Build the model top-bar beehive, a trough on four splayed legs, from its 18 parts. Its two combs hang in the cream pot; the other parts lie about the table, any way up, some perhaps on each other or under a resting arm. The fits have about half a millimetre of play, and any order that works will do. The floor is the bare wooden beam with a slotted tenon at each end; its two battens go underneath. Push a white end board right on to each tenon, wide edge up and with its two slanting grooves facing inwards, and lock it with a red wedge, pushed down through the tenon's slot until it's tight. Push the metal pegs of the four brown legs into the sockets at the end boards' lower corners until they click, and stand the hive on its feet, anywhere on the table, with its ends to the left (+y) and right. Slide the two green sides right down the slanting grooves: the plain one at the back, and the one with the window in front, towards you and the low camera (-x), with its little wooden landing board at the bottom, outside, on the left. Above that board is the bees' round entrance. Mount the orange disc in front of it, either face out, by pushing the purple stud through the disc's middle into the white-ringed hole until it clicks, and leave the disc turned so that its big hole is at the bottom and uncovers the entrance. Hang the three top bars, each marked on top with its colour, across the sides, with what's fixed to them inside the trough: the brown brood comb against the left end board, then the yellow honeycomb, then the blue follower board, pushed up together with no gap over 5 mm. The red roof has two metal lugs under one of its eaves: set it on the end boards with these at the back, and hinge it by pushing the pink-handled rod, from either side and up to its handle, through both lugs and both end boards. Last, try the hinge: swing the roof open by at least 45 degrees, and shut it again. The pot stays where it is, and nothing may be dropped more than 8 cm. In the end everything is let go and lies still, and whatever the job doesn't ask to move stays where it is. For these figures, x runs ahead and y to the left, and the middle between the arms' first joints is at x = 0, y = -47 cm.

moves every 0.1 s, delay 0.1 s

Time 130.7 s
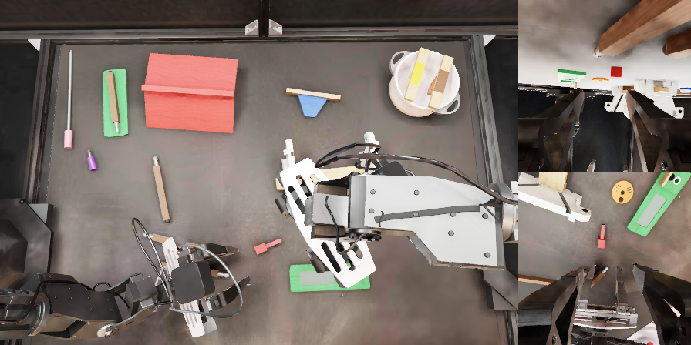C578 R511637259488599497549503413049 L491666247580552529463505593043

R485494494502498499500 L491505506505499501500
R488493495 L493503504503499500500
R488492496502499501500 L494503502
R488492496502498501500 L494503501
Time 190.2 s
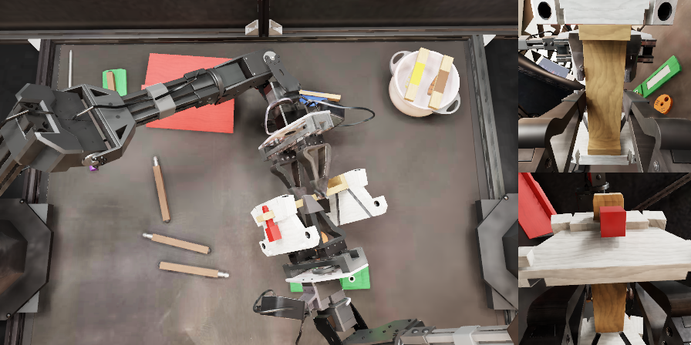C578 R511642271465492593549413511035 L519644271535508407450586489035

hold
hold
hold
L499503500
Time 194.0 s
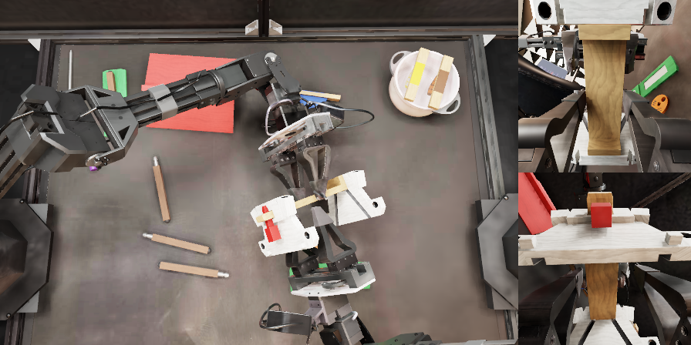C578 R514642265465492593548413511051 L519646271534508406449585489035

R503501490 L500497500
R503502490
R501502492 L500497500
R500502495 L500498500
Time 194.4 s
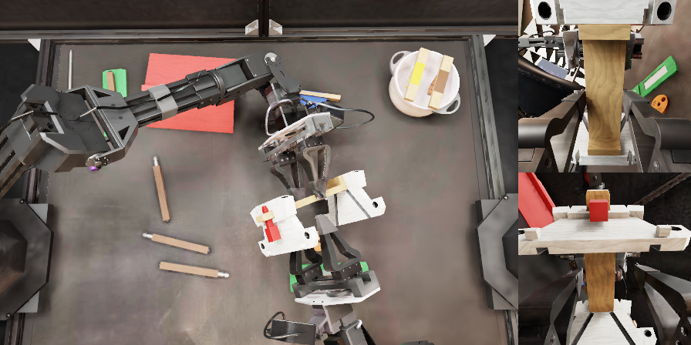C578 R515642263465492593548413511051 L519645271534508406449585489035

R499503497
R499502499
R499503498
R499502498
R499501498
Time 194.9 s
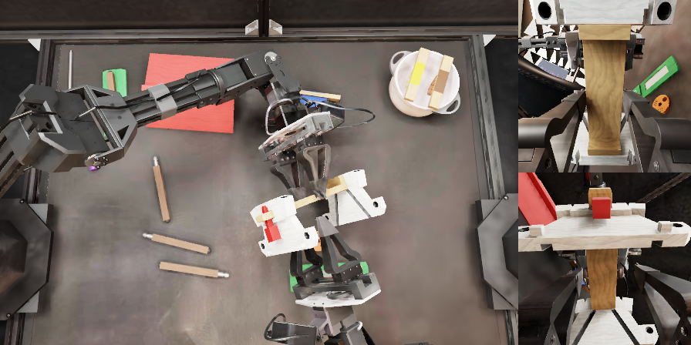C578 R515642262465492593548413510051 L519645271534508406450586489035

R499501498
hold
hold
hold
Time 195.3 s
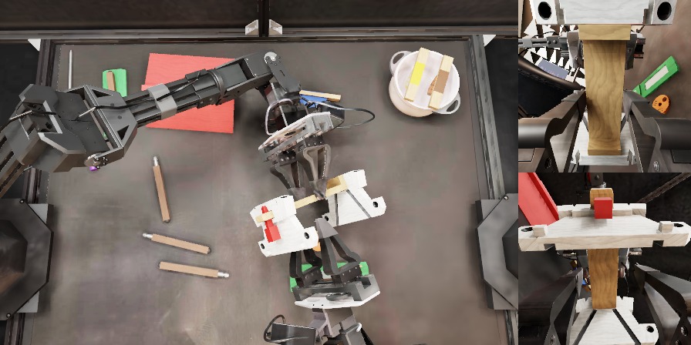C578 R515643262465492593548413511051 L519645271534508406450586489035

R506500490497499500500 L499498501506501502490
R512499481494499499500 L497496502512502503490
R515496482487497497500 L496492502518503503490
R517492491482495495500 L495489502521504503490
R518490499479495494500 L496488501523504503490
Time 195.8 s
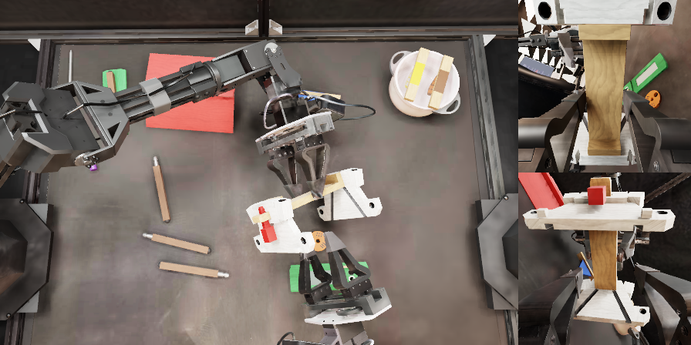C578 R519642256462505592545414523051 L517643272530526408446584505035

R518490501479495494500 L496491500523505503490
R518491500479495493500 L496492499523505503490
R518493498479495493500 L496493499523505504490
R518493498479495493500 L496496499523505504490
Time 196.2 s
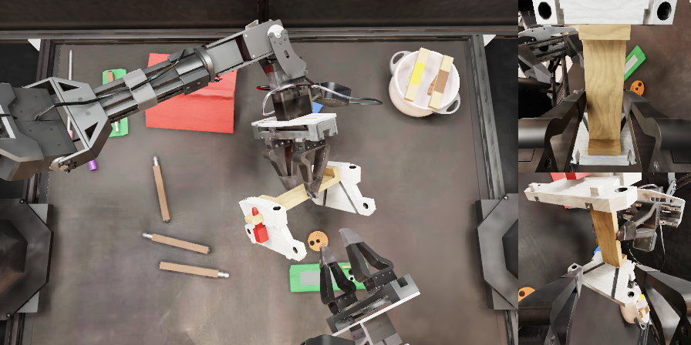C578 R525638255459531585536419547051 L515641272523550417443576530035

R518494498479494494500 L497498500523505504490
R518494498478494494500 L497501501523505504490
R518494499478495494500 L497502502524505503490
R517494499478495494500 L497504503524504503490
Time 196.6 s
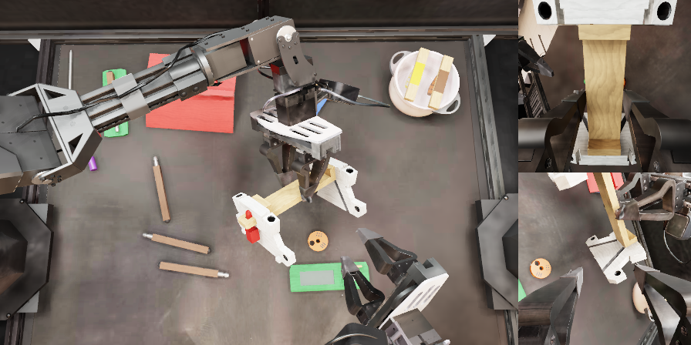C578 R531635253456555571526432569051 L512641273515572432442562553035

R517495500479495493500 L498506503524504503490
R518494500479495493500 L497508504524504503490
R517495499479496493500 L496512504523504504490
R517495498479496494500 L496516504523504504490
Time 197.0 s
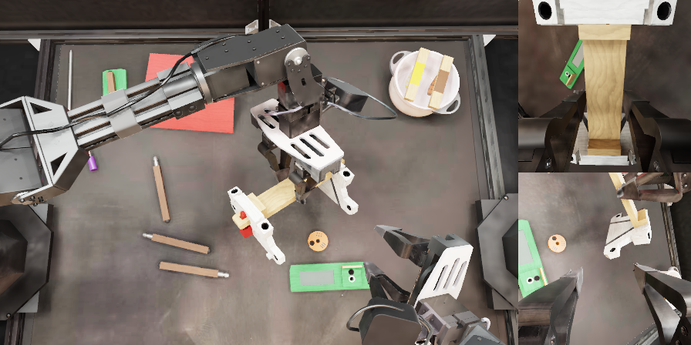C578 R536632252458573554517448584051 L511643274510586451443545568035

R516495497478496494500 L496517505524504504490
R515494496478496494500 L495519505524503504490
R514492495478496495500 L496519504524503504490
R512491495479496496500 L496517505521503503490
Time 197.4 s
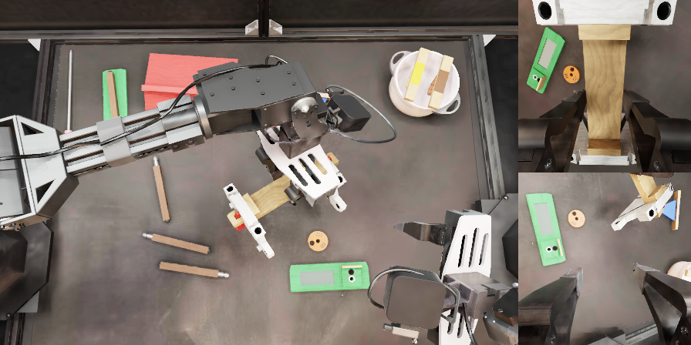C578 R544629251464589528507472596051 L508649276502598478446520582035

R510491495480496496500 L497516505519503503490
R506492496484497497500 L498516505515502502490
R503494497488498498500 L499515505511501501490
R501496498492499499500 L500514504508500501490
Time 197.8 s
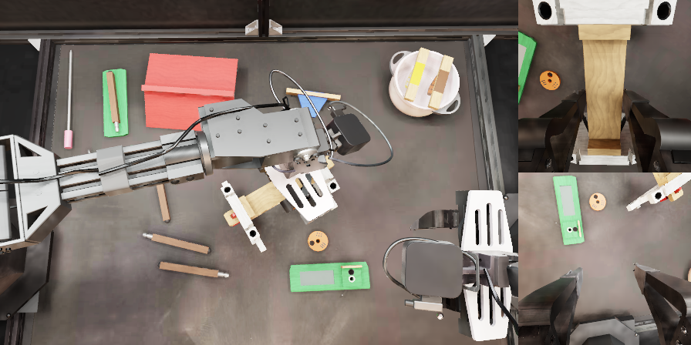C578 R549626250468594509501491600051 L507654276499600494449504586035

R499497499494499500500 L501509503506500501490
R498497499496499500500 L502509502504500500490
R497497500496500500500 L501511501
R498497500496499500500 L502512501
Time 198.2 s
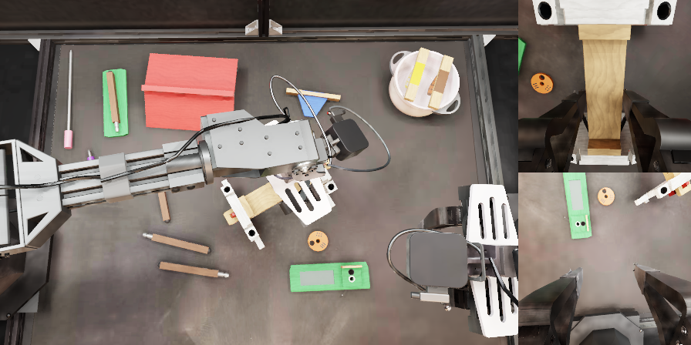C578 R550625250470595504501496600051 L507656276499600497449502586035

R498497500496499500500 L502512501
R497497501 L501510501
R496498501 L501508501
R495499501 L501508500
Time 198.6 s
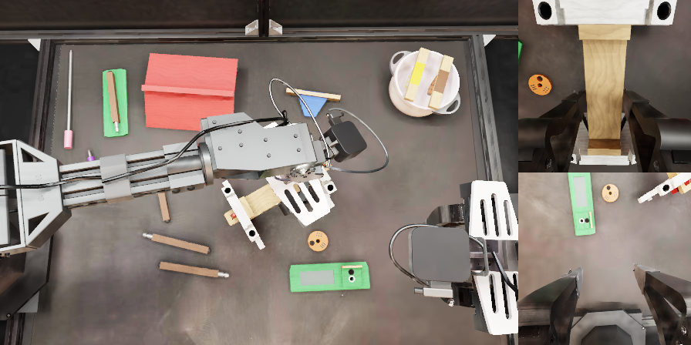C578 R551625250471596501500499600051 L507658276499600497449502586035

R495499501 L501506501
R495499501 L501506502
R495499501 L501506502
R496499501 L501505501
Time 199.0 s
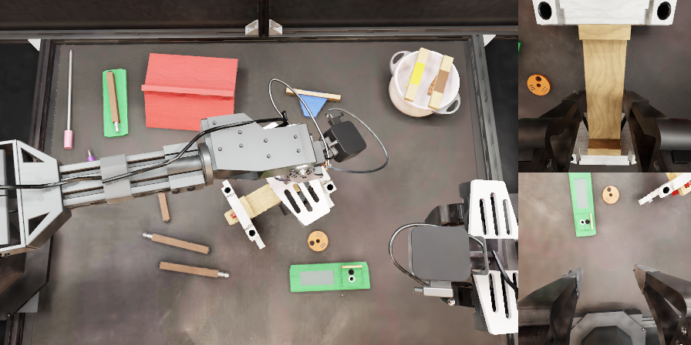C578 R550625250470595500500500600051 L507658277499600498449501586035

R498500500 L501505499
L500506500
L501505500
L500504501
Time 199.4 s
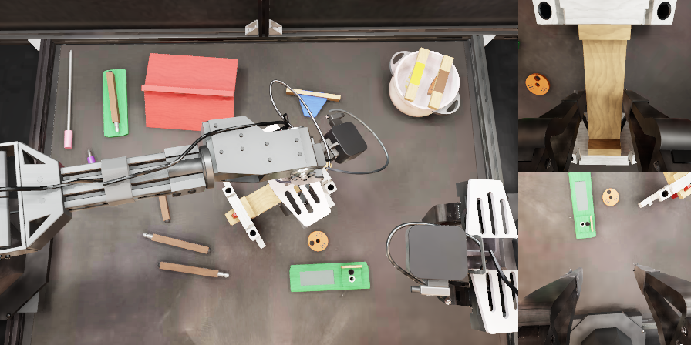C578 R549624250470595500500500600051 L507659277499600499449500586035

hold
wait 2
L500502500
L500505500
L501506500
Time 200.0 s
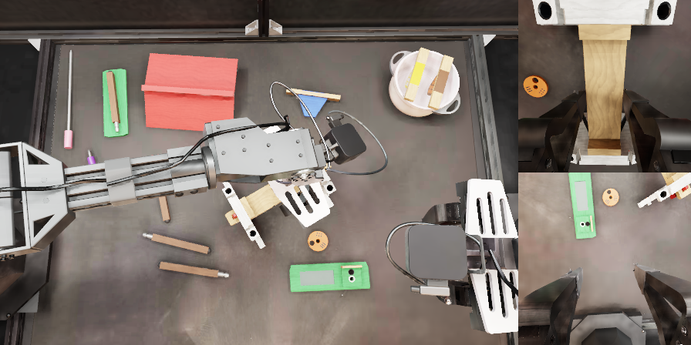C578 R549625250470595500500500600051 L507660277499600499449500586035

L499508500
L498509499
L497510499
L498510500
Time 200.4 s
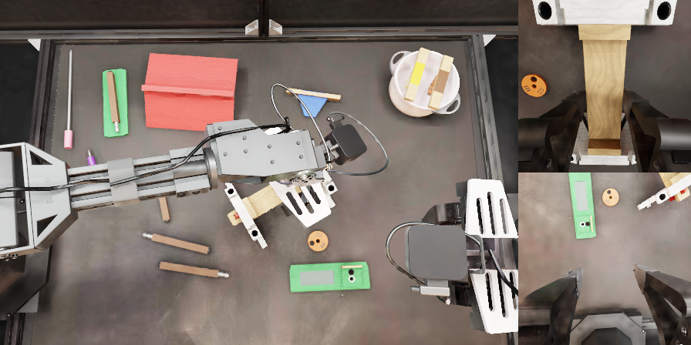C578 R549625250470595500500500600051 L508661277500600499449500586035

L497510499
L497508500
L497506499
L500500500500500500490
